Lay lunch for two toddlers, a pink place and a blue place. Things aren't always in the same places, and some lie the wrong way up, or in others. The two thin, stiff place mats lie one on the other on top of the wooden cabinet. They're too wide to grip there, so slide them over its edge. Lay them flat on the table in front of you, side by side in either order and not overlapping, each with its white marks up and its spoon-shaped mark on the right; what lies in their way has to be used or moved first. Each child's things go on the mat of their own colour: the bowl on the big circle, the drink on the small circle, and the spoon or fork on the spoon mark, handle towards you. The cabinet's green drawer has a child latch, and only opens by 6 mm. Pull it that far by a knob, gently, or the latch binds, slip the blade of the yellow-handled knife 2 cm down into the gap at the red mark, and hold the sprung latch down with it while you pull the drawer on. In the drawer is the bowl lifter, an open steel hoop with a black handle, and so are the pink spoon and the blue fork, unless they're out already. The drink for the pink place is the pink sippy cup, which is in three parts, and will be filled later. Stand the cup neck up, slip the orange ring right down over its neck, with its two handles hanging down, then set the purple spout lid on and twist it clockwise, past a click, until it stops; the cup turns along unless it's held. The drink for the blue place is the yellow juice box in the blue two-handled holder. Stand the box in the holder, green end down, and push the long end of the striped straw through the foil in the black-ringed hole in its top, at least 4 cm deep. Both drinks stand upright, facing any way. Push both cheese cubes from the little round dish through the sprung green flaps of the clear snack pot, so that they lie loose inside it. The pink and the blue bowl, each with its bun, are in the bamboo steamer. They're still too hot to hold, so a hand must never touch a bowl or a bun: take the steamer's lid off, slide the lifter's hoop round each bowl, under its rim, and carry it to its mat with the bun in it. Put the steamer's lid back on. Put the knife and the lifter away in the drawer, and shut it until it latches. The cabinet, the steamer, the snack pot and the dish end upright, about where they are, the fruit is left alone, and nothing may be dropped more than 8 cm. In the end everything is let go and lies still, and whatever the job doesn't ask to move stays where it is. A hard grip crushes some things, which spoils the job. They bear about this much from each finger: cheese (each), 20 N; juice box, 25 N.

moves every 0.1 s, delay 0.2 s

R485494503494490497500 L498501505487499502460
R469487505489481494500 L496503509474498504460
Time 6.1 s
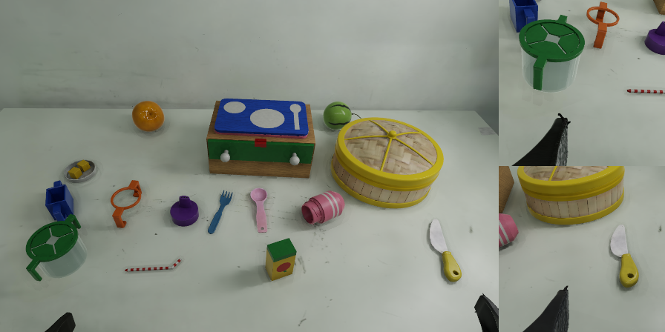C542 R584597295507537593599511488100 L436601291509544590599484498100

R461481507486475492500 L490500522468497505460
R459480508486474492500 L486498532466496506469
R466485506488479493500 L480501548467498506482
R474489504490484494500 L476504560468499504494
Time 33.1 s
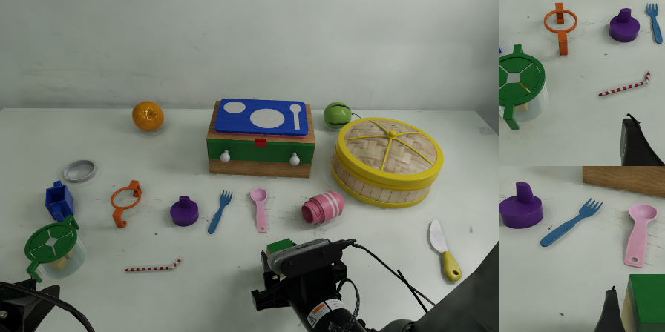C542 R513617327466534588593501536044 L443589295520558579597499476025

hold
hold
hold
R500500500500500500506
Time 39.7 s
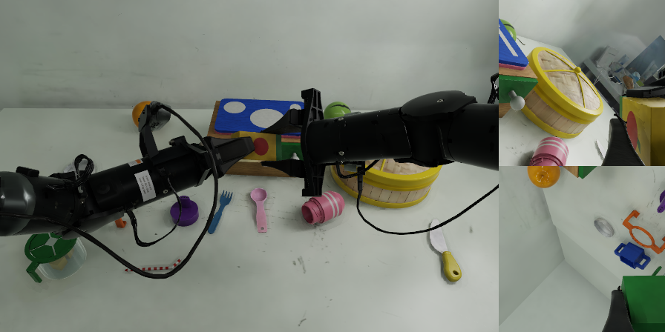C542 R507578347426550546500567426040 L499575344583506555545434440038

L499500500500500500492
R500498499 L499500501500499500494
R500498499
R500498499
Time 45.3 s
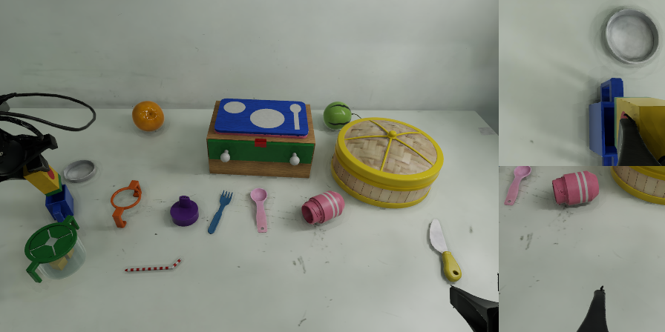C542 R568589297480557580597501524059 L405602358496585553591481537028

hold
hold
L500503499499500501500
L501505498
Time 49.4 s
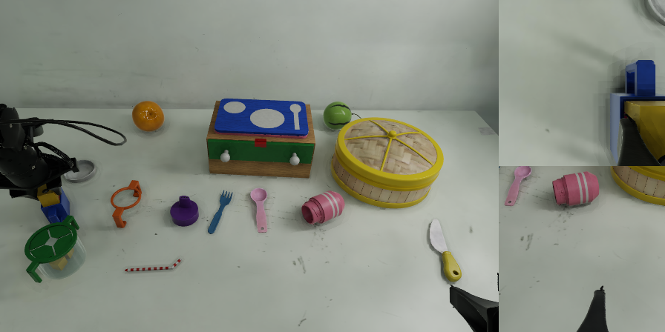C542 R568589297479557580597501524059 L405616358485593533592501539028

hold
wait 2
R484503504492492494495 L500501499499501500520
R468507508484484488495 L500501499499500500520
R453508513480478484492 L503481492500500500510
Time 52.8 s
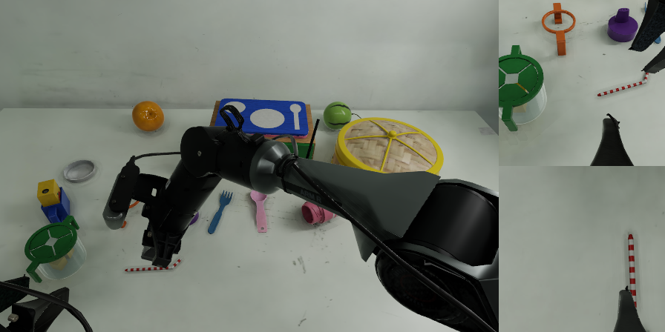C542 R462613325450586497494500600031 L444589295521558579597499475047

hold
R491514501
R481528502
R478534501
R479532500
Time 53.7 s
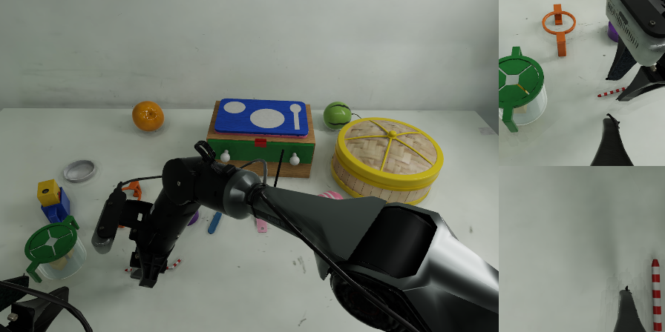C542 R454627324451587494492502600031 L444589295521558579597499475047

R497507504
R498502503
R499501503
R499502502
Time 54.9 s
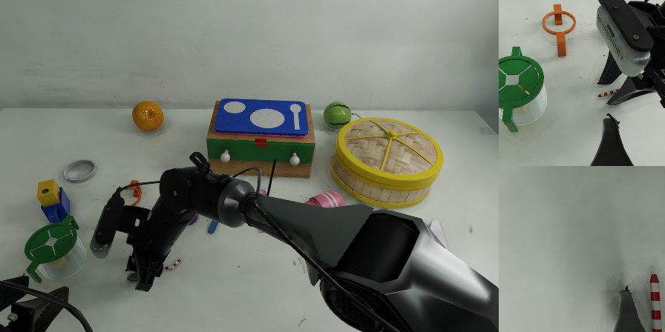C542 R452629325450586497493500600031 L444589295521558579597499475047

hold
R501501499500500500468
R501501499500500500468
R501501500500500500484
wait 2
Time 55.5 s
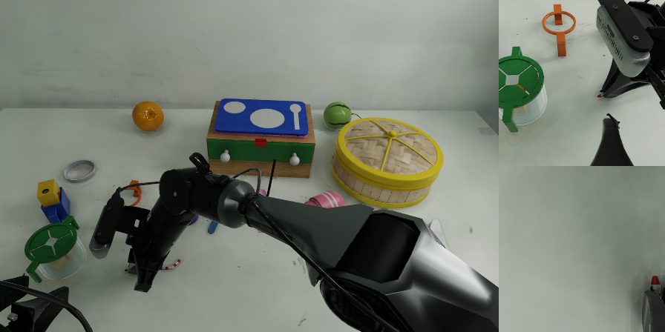C542 R452629325449586497494500600004 L444589295521558579597499475047

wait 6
R504481499498502500497 L509497503499510507495
R507461500497505501497 L518494505497521515495
R518453503491515504497 L524491507498529521492
R527449510488525507497 L526491508500531524492
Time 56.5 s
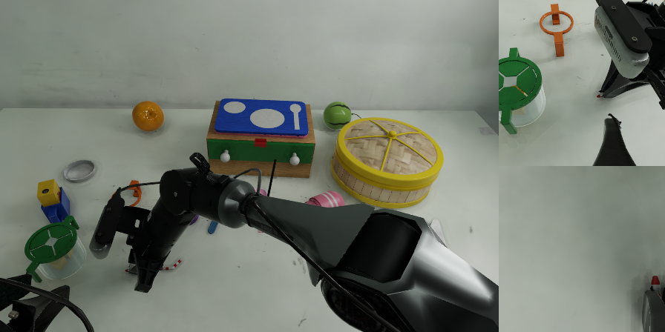C542 R453628324450586495495502600003 L446588296525560576594503467043

R533455516486533509497 L526493507502531525492
R533460519485537510497 L527492507504531524492
R532462518485537511497 L526491509507530525493
R532462517484537511497 L527490509509531525500
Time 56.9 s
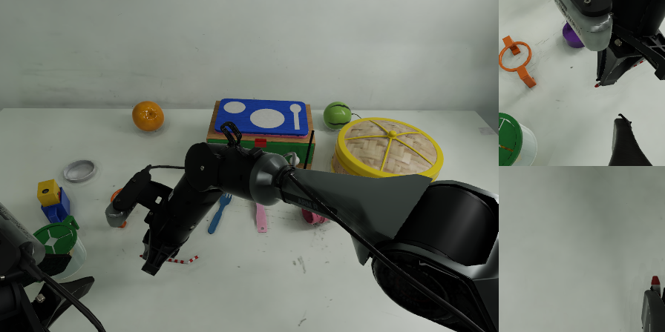C542 R464616325446584498525518595004 L455585299533568566573525437031

R532461517484537511497 L528490509510530525500
R533461518485537511497 L528490510512530524500
R533462517485537511497 L529489510514529524500
R534462517485536511497 L529489511515529524500
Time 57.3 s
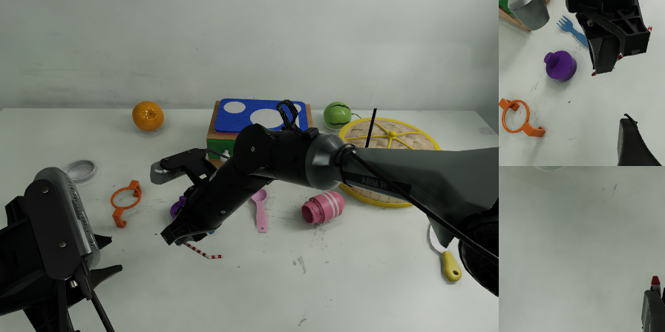C542 R474608328441581504554536576004 L463581302537571560543545422028

R534462517485536510497 L531488511516529524500
R535463517485536510497 L531487512518528523500
R535463517485537510497 L532487511519527523500
R537465517485536509497 L533487512520527523500
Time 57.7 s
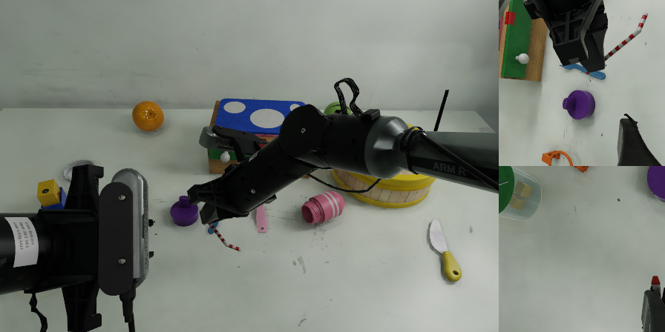C542 R487598332438577515576554535004 L475577307538571559497565424028

R536466516486535509497 L534486512521526523500
R536467515486534508497 L534485513522526523500
R530472512489528507497 L534485512523524522500
R525476510491522505497 L533485512523523521500
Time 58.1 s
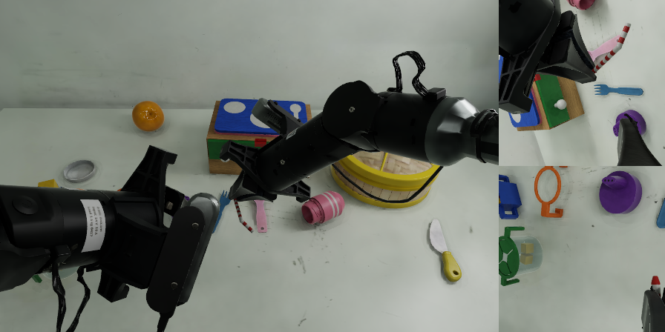C542 R498589337441576526577563492004 L486574311538569562458572445028

R515483506495512503497 L528487510519519517500
R508488504498506502497 L522488508516515514500
R503489504 L513492504510509508500
R502488504503501501497 L506495501506505504500
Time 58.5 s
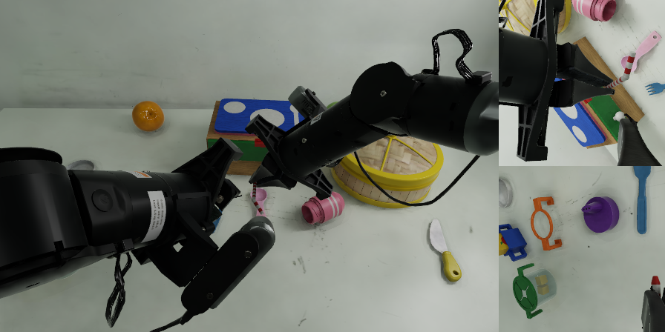C542 R504586338444577529572563472004 L496570315539564567434570472028

R502488504503501501497 L502497499503502502500
R502488504503501501497 L502498499502501501500
R501490504 L501498499
R500493503
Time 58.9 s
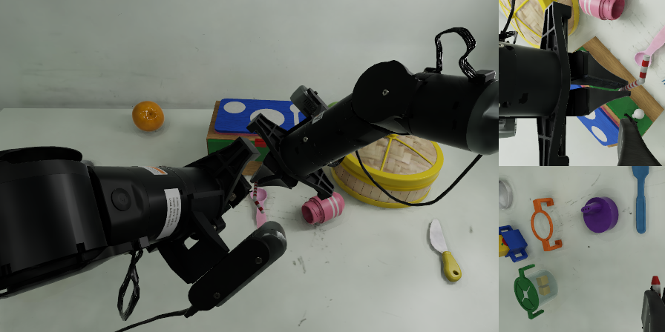C542 R504585338443577530572564472004 L497570316540562568431569477028

R500495502
R500496502
R500497501
R500499501
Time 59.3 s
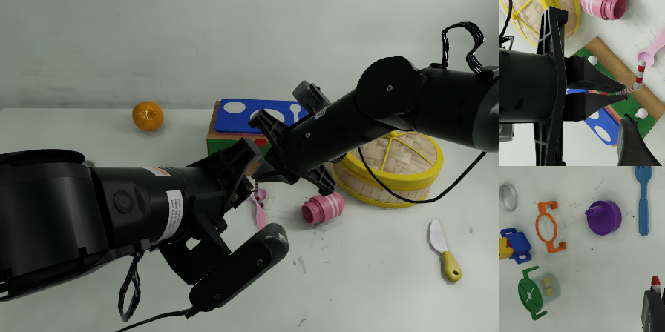C542 R504584339443576531571564473004 L497569316540562568431569478028

hold
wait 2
L505511510501502500500
L512522521503503499500
L515526525502504498500
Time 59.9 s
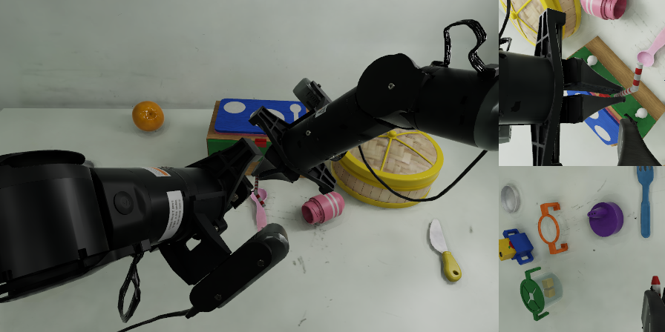C542 R505583339443576531571565473004 L498569316540561568431569479028

L515528524
L512522520
L510518516
L505511511
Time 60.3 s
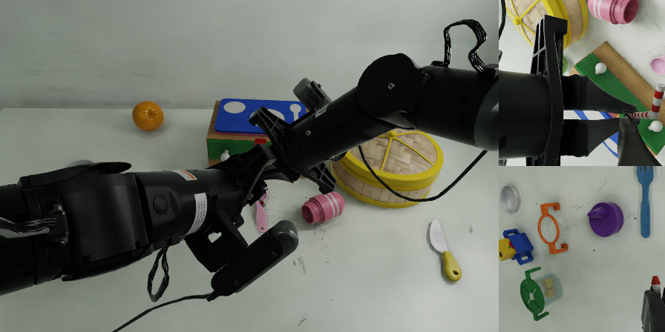C542 R505583339443576531571565473004 L503577324543560568431570482028

L503504507
L501500504
L501500503
L501500503
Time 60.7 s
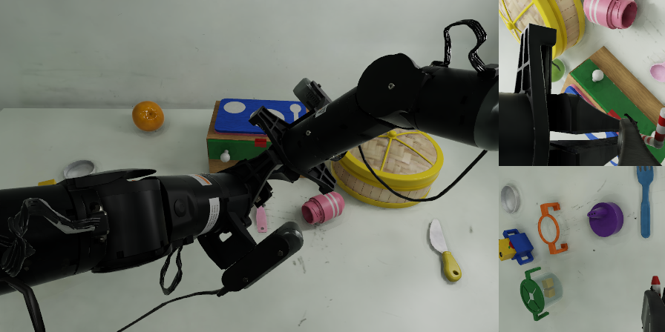C542 R505583339443576531571565473004 L504580326543560568431570482028

L501500503
L500500502
hold
L500500501500500500472
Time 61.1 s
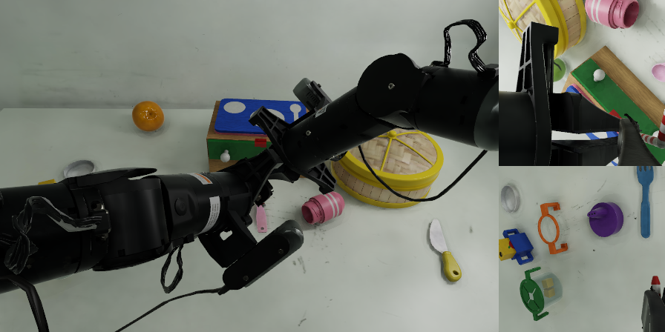C542 R505583339443576531571565473004 L504580326543560568431570482028

L500501500500500500472
L500501500500500501487
hold
hold
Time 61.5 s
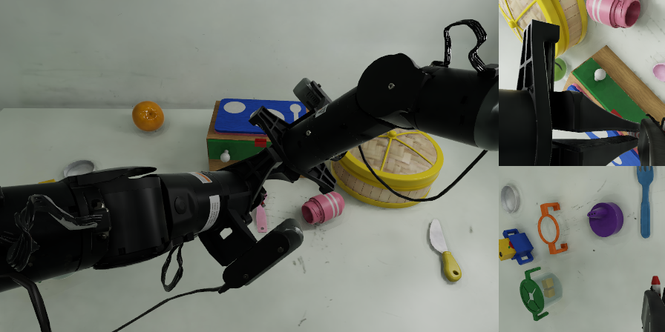C542 R505583339443576531571565473004 L504580326543559568431570482004

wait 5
R499500499500500500520
R499500499500500500520
R499500499499500500513
hold
hold
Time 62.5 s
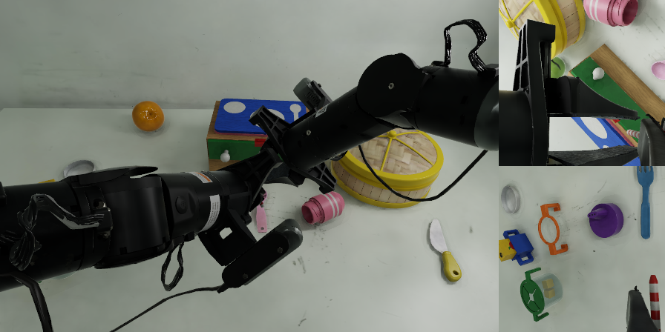C542 R505583340443576532571565473022 L504580327542560568430569482004

hold
R511485493
R523470486
R542470475507498494500
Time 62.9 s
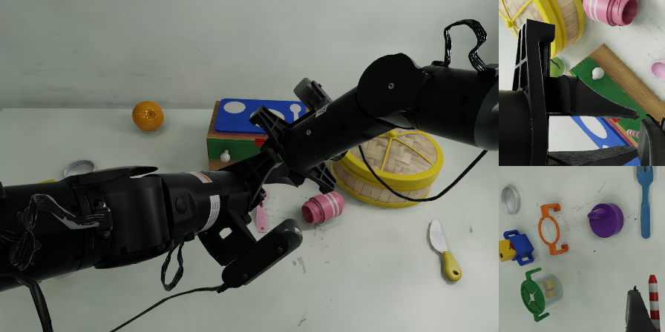C542 R505583339443576531571564472022 L504580327542560568430569482004

R555479467513496489500
R563501460520494481500 L484500505498489491497
R567517457524493476500 L467501511495479483497
R568523458528492474500 L454503514493471478497
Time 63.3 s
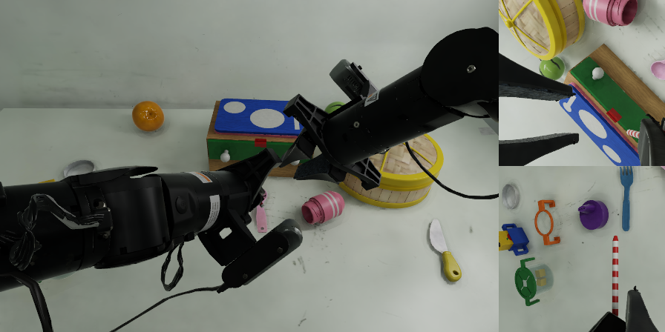C542 R520574328449577537578560482022 L503580327542560569432571480004

R567522459530491474500 L449503515493470477497
R566521459530490474500 L449503515493469477497
R565520459530491474500 L448503514493469477497
R560518462527492476500 L448503514492469477497
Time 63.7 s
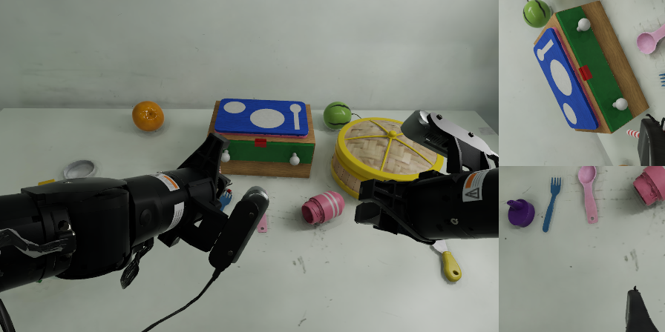C542 R544582313467575558593536506022 L488581332532555577464582456004

R555517465525493478500 L447504514492468477497
R542513473520494483500 L446505514492468478497
R532511479515495487500 L446506513492467477497
R518508488508497491500 L445507512491467477497
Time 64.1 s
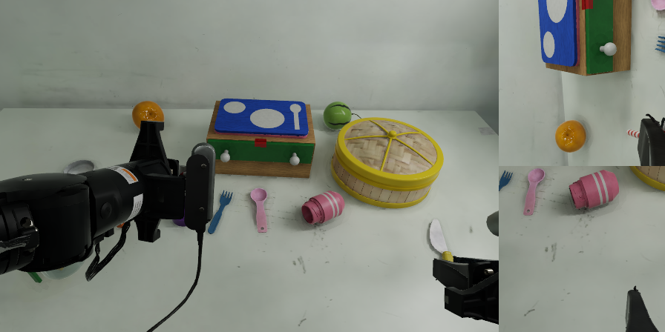C542 R564587301478560577597509521022 L472581338518555582504582444004

R509506495503498495500 L446507511491467476497
R504504499 L447505512492468476497
R502503499 L448503513492468476497
R500503499 L449503514492468476497
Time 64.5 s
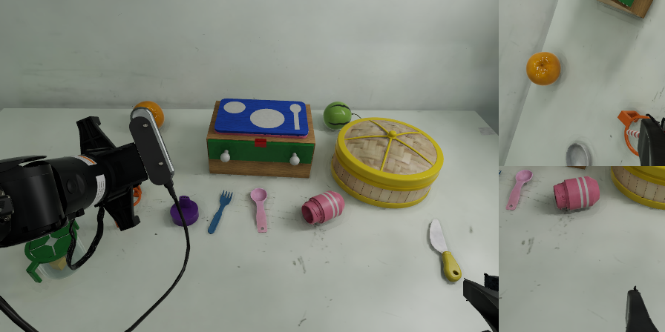C542 R568588298480556580597501524022 L456583341504559580541573444004

R499502500 L450505513492468477497
L451506513491469477497
L451506513491469477497
L452506513491470477497
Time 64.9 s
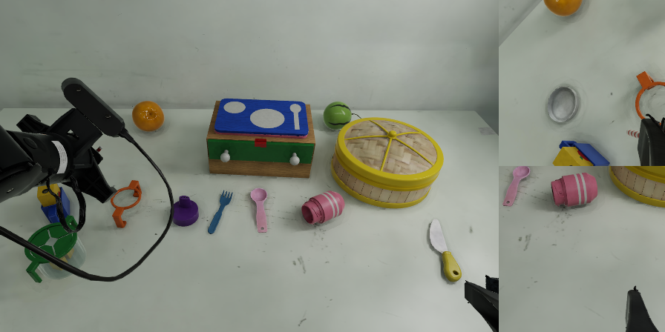C542 R568589298480556580597500524022 L437584347490568573580549466004

L452506512491470477497
L452506512492469476497
L453506512492469476497
L457508511492472478497
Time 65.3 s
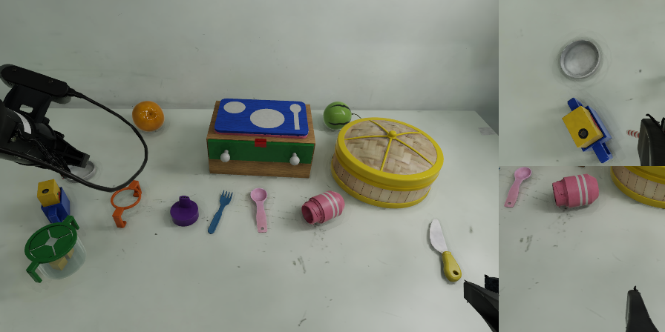C542 R568589298479556580597501524022 L420585352484577561597523496004

L461510510493474479497
L476516505495483486497
L488520502497491492497
L497515500499497497497
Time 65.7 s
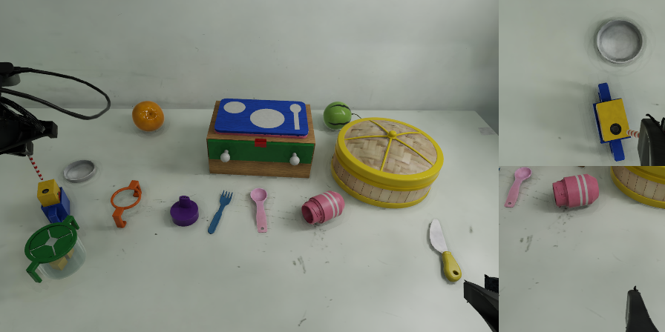C542 R568589298479556580597501524022 L406588355485585550597502525004

L499508500
L500505499
L500504499
L500504499
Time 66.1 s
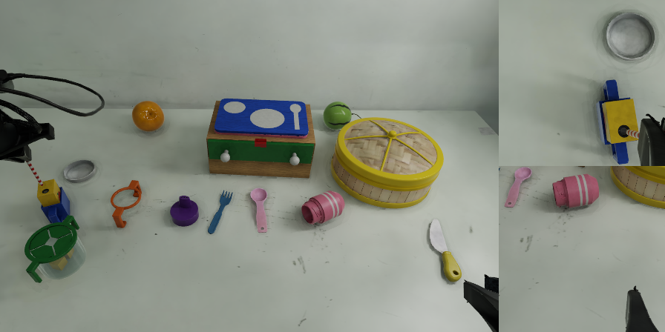C542 R568589298479556580597501525022 L406591356486586549596501526004

L500503499
L500503499
L500502499
hold
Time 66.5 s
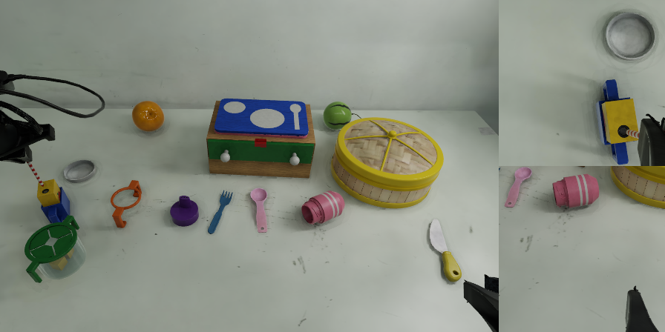C542 R568589298479556580597501525022 L406592356486586549596500527004

hold
hold
hold
L500503500
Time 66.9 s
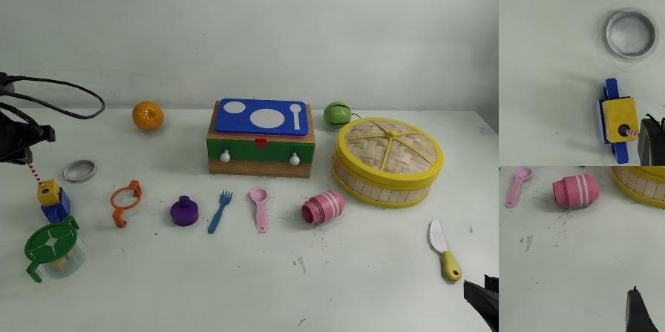C542 R568589298479556580597501525022 L406592355486586549596500527004

L500506500
L500506500
L500507500
L500506500
L500506500
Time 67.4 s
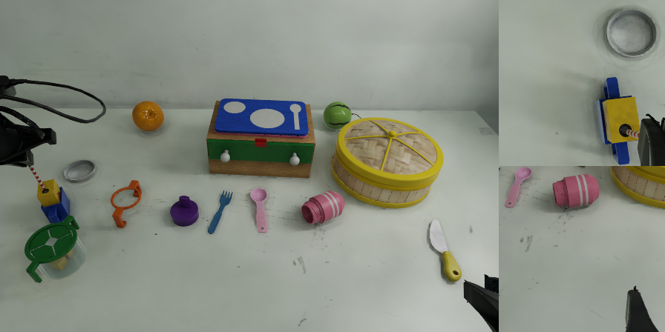C542 R568589298479556580597501525022 L406594355486586549596500527004

L500507501
L500508501
L500507500
L500508500
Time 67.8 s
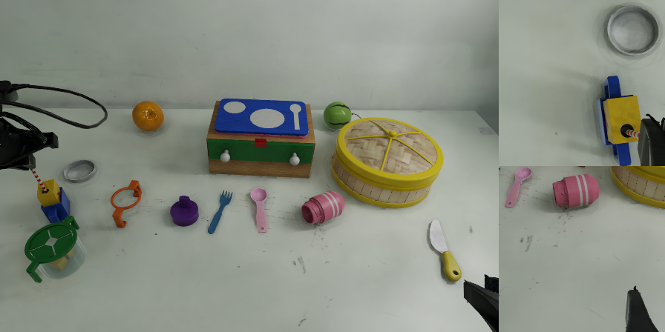C542 R568589298479556580597501525022 L406596355486586550596500527004

L500511499
L500512498
L500514498
L500516497
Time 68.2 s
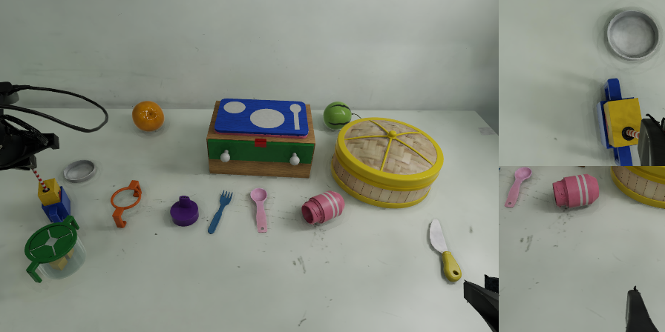C542 R568589298479556580597501525022 L406596356486585551596500527004

L501514498
L501513498
L501512498
L501511498
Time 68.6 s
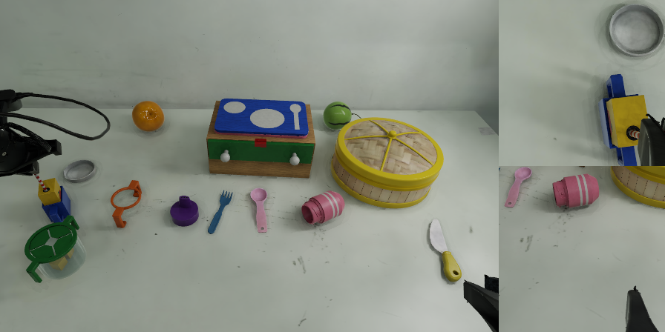C542 R568589298479556580597501525022 L406600356486585551596500527004

L501511498
L501511498
L501511498
L501511499
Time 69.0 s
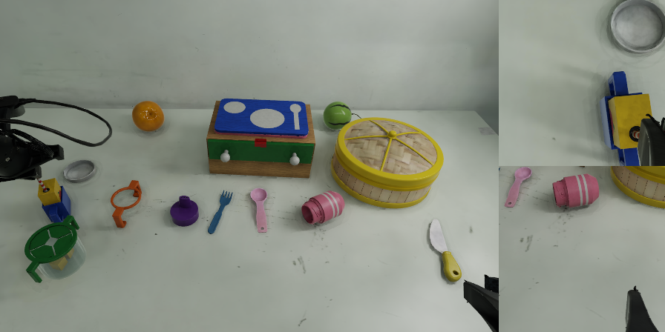C542 R568589298479556580597501525022 L406602356486585550596499527004

L501511499
L501510498
L501511498
L501511498
